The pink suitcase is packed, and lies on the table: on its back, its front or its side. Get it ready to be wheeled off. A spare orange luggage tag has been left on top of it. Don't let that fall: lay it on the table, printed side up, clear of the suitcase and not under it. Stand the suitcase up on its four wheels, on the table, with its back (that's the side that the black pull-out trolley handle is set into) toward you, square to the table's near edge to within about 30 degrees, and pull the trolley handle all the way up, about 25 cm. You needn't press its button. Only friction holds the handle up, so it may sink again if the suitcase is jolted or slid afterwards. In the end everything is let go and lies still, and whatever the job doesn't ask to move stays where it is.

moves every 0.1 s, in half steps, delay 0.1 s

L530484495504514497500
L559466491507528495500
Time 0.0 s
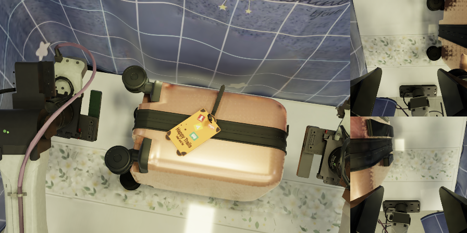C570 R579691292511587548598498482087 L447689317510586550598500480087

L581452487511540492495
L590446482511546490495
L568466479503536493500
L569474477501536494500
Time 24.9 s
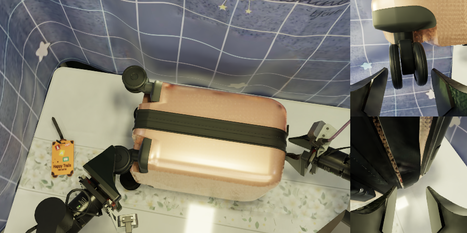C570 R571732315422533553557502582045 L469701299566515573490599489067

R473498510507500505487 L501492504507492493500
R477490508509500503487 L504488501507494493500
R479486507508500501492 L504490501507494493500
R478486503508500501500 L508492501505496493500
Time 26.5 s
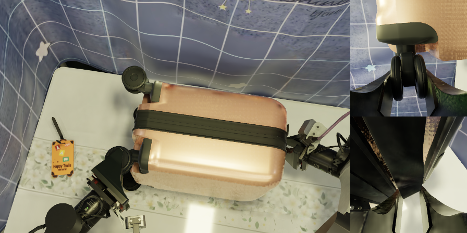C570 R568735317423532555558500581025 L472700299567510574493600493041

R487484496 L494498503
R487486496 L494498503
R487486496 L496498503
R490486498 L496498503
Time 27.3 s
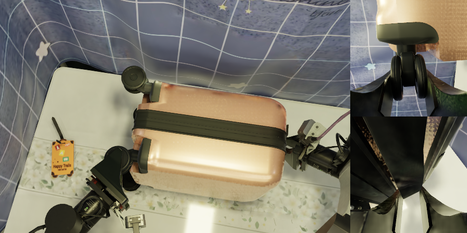C570 R568735317423533555558500581025 L472700299566509575494600493040

R492488499503498506490
R492488499
R492488499
R492490499
R492490499
R492490499
R492490499
R494490499
R494490501
R494490501
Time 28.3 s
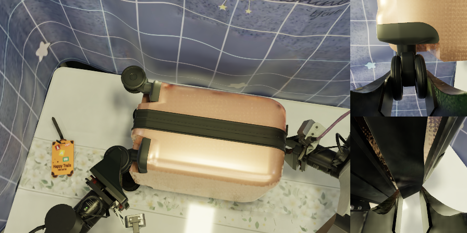C570 R567735317423533555558501581025 L471700299565509575494600493040

R494490503 L504502497
R494490503 L504502497
R494490503 L504502497
R493472507507498507490 L502502498
R489456510509498509490
R482432513513498506490 L492504499498498498490
R474410518515496504490 L484506498497492496490
R465386522516496496490 L468508501496482488490
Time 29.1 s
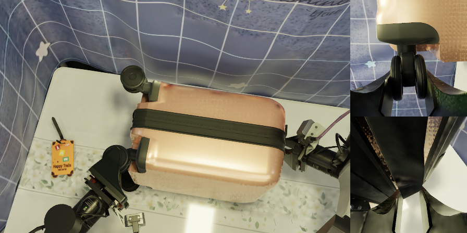C570 R566733316423535554558501581025 L469699300563508578496600493040

R460372526519494491490 L458512500494476485490
R470388529521496495490 L472514500494484489490
R478382528523496490490 L482518501492486487490
R486376526522498484490 L486522502492484485490
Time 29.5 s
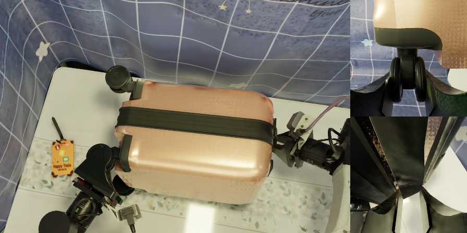C570 R560723315424541551556500583025 L461698301549504587507599491038

R491362520521502479490 L493524509489486481490
R491356507521506477490 L499528518487490480490
R497374505522506482490 L509528519489498483490
R496380499520510483490 L519530531487510484490
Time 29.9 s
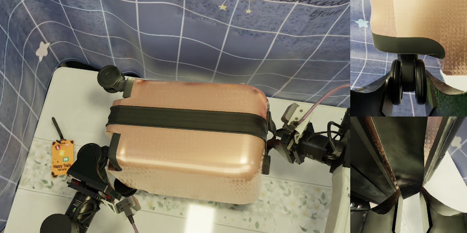C570 R559710314431551551557494582025 L457699302538503592521597488038

R491380491518512485490 L525532543485516484490
R484384488518510487490 L525532545485518484490
R475374482518508485490 L526536549485516480490
R466370477514506486490 L526536549486516478490
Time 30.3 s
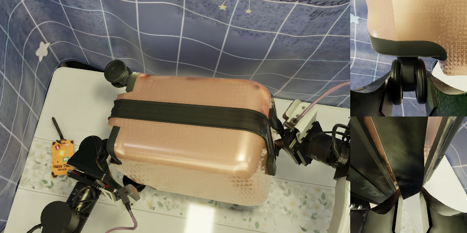C570 R561701311442559556563488577025 L458701308541505591530594482039

R461382482515502492490 L523534541489514479490
R449384473514498496490 L518538538488512478490
R444386466512496500490 L519538533488512474490
R439386457513496504490 L524540525487516470490
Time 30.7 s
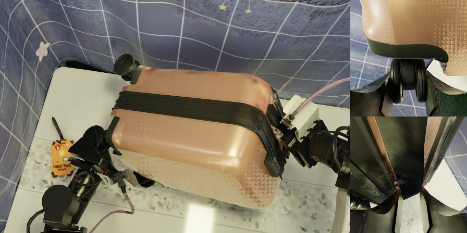C570 R561689307453566559567482573025 L458705315542506590540588476039

R429388448514494510490 L523542519487516466490
R500500500500500500490 L500500500500500500490
R500500500 L500500500500500500490
R504510514 L499480494503500506490
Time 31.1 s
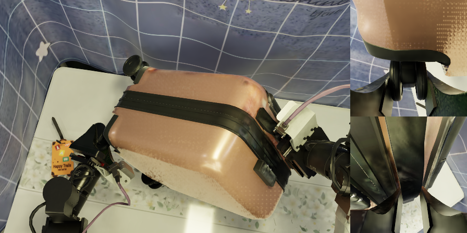C570 R557682301454566559566481572026 L457710317542508591547583471039

R503504518 L499480494
R503504520 L501482494
R503504520 L501482494
R503504520 L501482496
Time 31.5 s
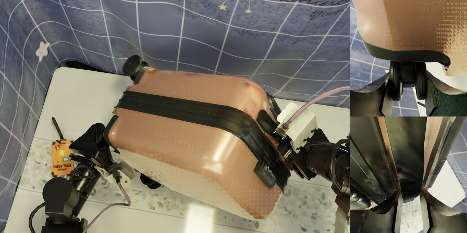C570 R557682301454567559566481573026 L456710317542508591547583471039

R503504520 L501482496
R495482509 L504488497502502498490
R488460498503502504490 L504494499501506492490
R475440484503504508490 L508502501496510486490
R462426479506504511490 L511508504495512481490
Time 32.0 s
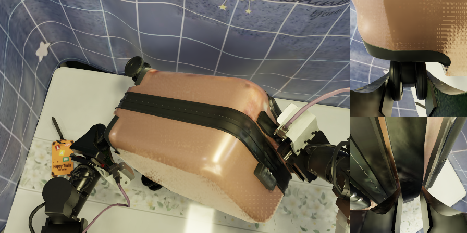C570 R556679297456568558567482572026 L457711316545509589549581467039

R454424489510506515490 L512516510492514477490
R446426492511506519490 L514522514492516475490
R444432503511508521490 L521524517492518473490
R444436507512510522490 L529526520489522471490
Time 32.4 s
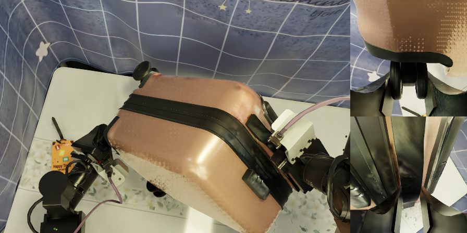C570 R549671293455567560569483571026 L458716318550512586556571457038

R445442513512512524490 L537532519487524470490
R440440519514512528490 L543540516483528466490
R436436530517514532490 L550548508476528463490
R439436548519514533490 L557554501472530460490
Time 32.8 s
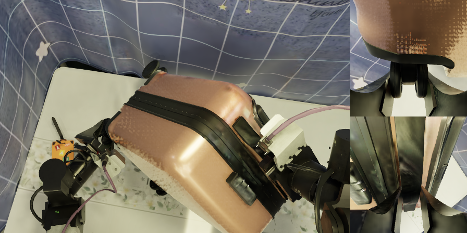C570 R544669288459567561574485566026 L460721325558510581557565451038

R436436569521512533490 L562568493465532459490
R430436584526510535490 L564582484455532458490
R430444600525512531490 L567590475451532461490
R444464610520518523490 L567590473452528465490
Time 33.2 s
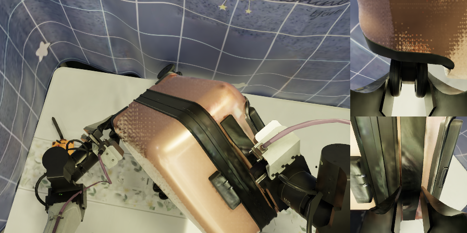C570 R535662286453558567577490563027 L465729328569509571558552437038

R462482621515522516490 L563582478455524471490
R474494632511528508490 L558572485460522474490
R483506640510530502490 L552560494464518477490
R486512648512532500490 L546552507469516481490
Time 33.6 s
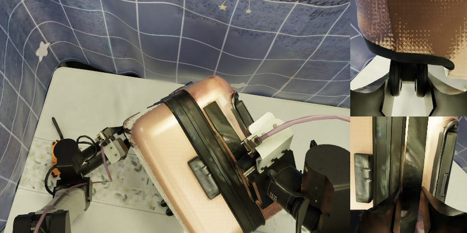C570 R528658290450552570580497559028 L473742326580514558553530421038

R493516653512532496490 L541542518473512482490
R497518652513532494490 L537530529479510483490
R501522652513530492490 L533524531481508485490
R505524647515530490490 L529520532484506486490
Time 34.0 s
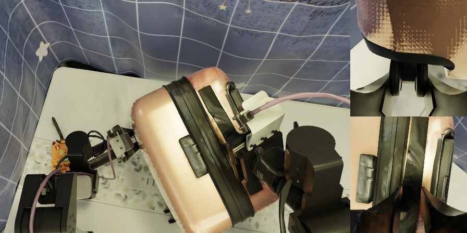C570 R525659300454550573585501553029 L480752327586516548546514412038

R508520628514526488490 L521504529490502489490
R508520620514524488490 L516496528493500491490
R510518616514522488490 L514492528495500491490
R510518616514522488490 L515494530495500491490
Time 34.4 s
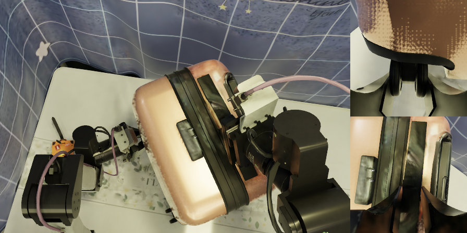C570 R524661305458550576588502548029 L482756328588517543543507410038

R509518612514520488490 L512492528497500492490
R509518608514518488490 L511488529497498492490
R510516604514518488490 L511486529499498492490
R510518606514518488490 L511488529497500492490
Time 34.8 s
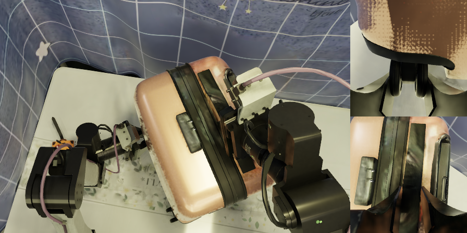C570 R524662309460550577589502545028 L484759329590517541541503409038

R510516602514516488490 L508484527499498492490
R509516598514516488490 L506482527499498494490
R509514596514516488490 L506480527501498494490
R510514594514514488490 L506478527501498494490
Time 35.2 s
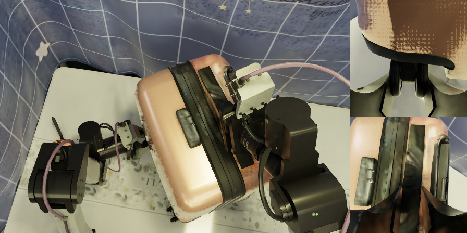C570 R524662311461550577590502544028 L485760329590518539540501408038

R510514592514514488490 L506478525501498494490
R510512590514514488490 L504476526503496493490
R509512588514514488490 L504476526503496493490
R509512588514514488490 L504476526503496493490
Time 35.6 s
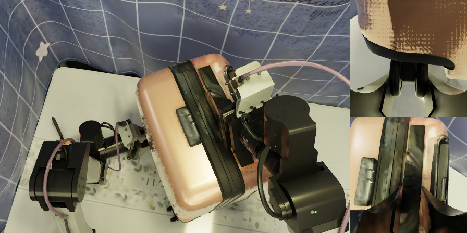C570 R524663312461550577590502544028 L485760329590518539540500408038

R509512586514514488490 L502474526503496495490
R511512585514514488490 L502474526503496495490
R511512585514514488490 L502474526503496495490
R511512583514512488490 L502474524503496495490
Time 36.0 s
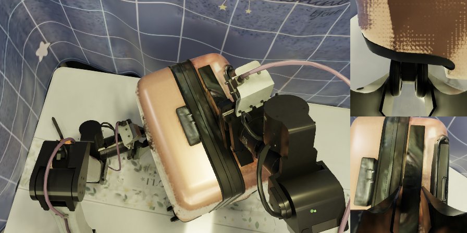C570 R524663312461550578590502543028 L485760330590517539540500408038

R511512583514514488490 L501474522503496495490
R511512581514512488490 L503474522503496495490
R510512577512512488490 L503474520503498495490
R509512573511512490490 L502476516503498495490
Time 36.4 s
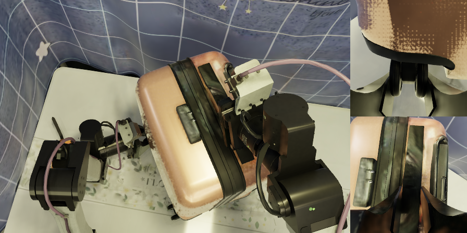C570 R524663313462549578590500543028 L485760331590518540540500409038

R507512574511512490490 L504476514503498495490
R507512572511512490490 L504476514503498493490
R508510568509512493490 L504476512503500493490
R507510560507512493490 L505476509503502493490
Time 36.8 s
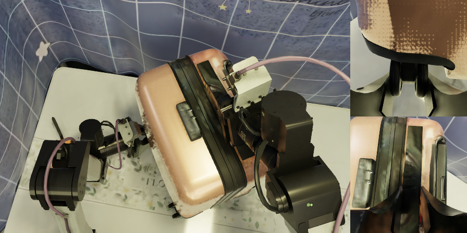C570 R524663316463548579590498543027 L485760332589518541542500409038

R509510555507512495490 L505476507503502495490
R508510553505512495490 L505478505503502495490
R506512552505512495490 L505478503503502495490
R506510552505512495490 L506480501503502495490
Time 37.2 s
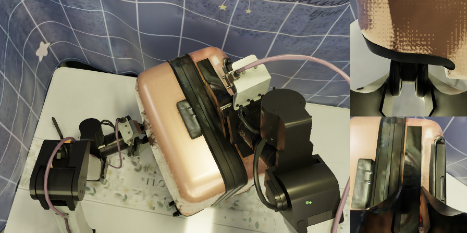C570 R525663316464548580590496543027 L485760332589518542543500410038

R506510552505512495490 L506480501503502495490
R506512552505512495490 L504480501503502495490
R506512552505512495490 L506480501503502495490
R506512550505512495490 L506480501503502495490
R506512552505512495490 L506480501503502495490
R506512552505512495490 L506480501503504495490
R506512550505512495490 L506480501503504495490
R506512550503512495490 L506480501503504495490
R500500500500500500490 L500500500500500500490
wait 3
R501500504502500500524 L500502500
R501500504500500500524 L500506500
R501498504500502500521 L500506500
R515498518502512502500 L500506500
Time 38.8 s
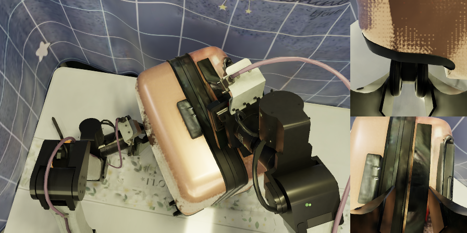C570 R522663314459549577587496549050 L485760333589518542543500410038

R524478512502518516500 L500506500500502500490
R535460503501522532500 L500506502500504500490
R546456497497522545500 L503506506500508500490
R553450492498522553500 L503508506500514500490
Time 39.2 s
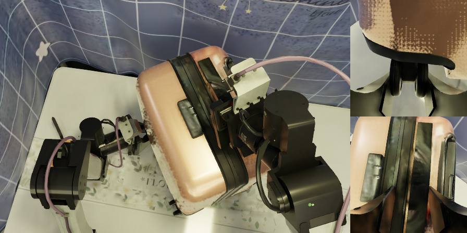C570 R524662313456548576588507547050 L485759334589517542543500410039

R558454495498522553500 L505512503498520502490
R561458505498520553500 L509514495498526502490
R558462511498518553500 L514516486498532502490
R559462515498516553500 L515518481498538500490
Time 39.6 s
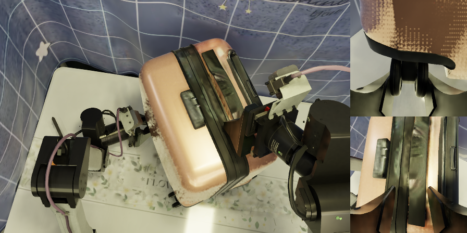C570 R531661307448543574585534540050 L486759340590518540541499409039

R559460517502516552500 L517516479502542500490
R559460517502516550500 L520510475506544497490
R562462519501516548500 L523510464508546497490
R566466522501516546500 L522512458507548495490
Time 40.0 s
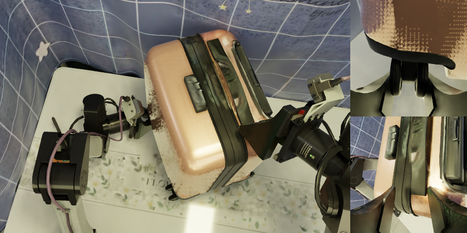C570 R536659304438534571572561533050 L486759345592521533535497406039

R565474528500516542500 L521514452509548493490
R563478531500516540500 L524516446509548493490
R558484534500514538500 L525518439509548491490
R558490536498514537500 L525518437508548489490
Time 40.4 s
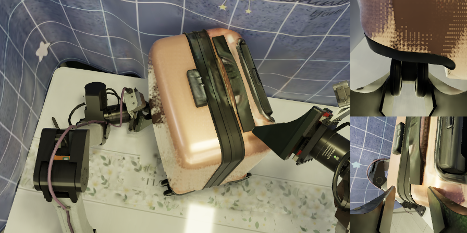C570 R541659303431524568552582524050 L487759348594523526527498404038

R553498540495514533500 L526518435506544487490
R551502543493512531500 L526516433506542485490
R547510545492512530500 L526514431504540485490
R550520549488514530500 L526512431503538483490
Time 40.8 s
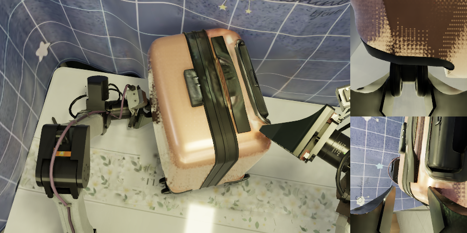C570 R542661303423513562529594517049 L488759350595525519520499402038

R550520551493520517500 L525512427503536483490
R551530557490522516500 L525514427503532481490
R554538564488524514500 L525514429503532481490
R555542566486526514500 L525514429503530481490
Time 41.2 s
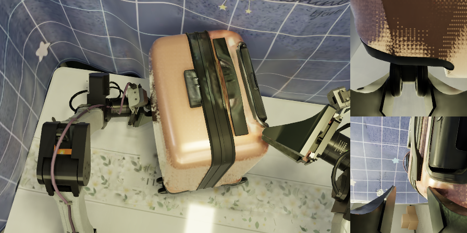C570 R541660301417505555514598512048 L488759350595525516516499401038

R555542570489530508500 L524512430501530482490
R558548574489532508500 L524512430501528482490
R558552576487532508500 L524514430501528482490
R559558578486532512500 L523514428501526482490
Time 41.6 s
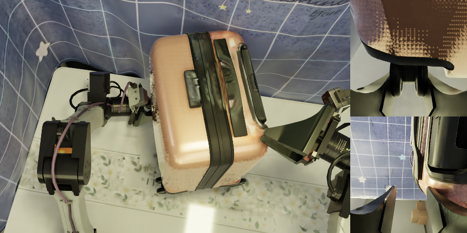C570 R541660301414502552507600507047 L488759350596526514515499401038

R559562580484532515500 L522512432503526481490
R559562582488536512500 L520510434503524481490
R559558582491536507500 L519508436503524483490
R560556586495538505500 L515506443504520485490
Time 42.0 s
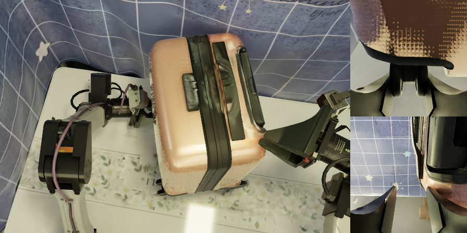C570 R541660299413501549502600501046 L489760348597524511511500401039

R562558588496540503500 L514502447502518486490
R562558588500540500500 L513498453500514488490
R560554588504542497500 L511494464500512490490
R560552588504542497500 L508494474501510492490
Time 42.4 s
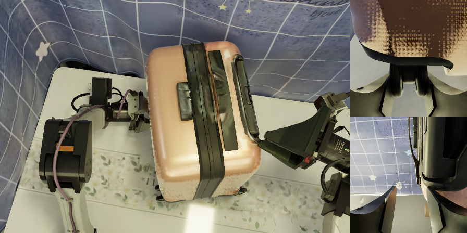C570 R541661299412501547500600497047 L490761344598521507507500400039

R560552590504544497500 L507496479501508494490
R560550590504544497500 L506496487503506495490
R556548588504542497500 L505496493
R554548587502542498500 L506496497
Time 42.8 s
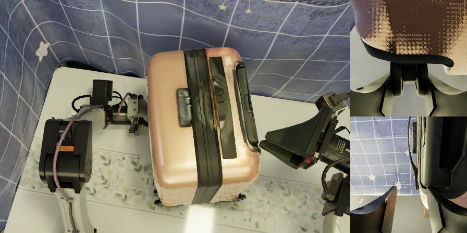C570 R542662299412501548500600499046 L490761342598519505505500400039

R554548587502542500500 L504496497
R554548587502542500500 L504496499
R554546587502540500500 L504496499
R545514566506536497500 L498496510
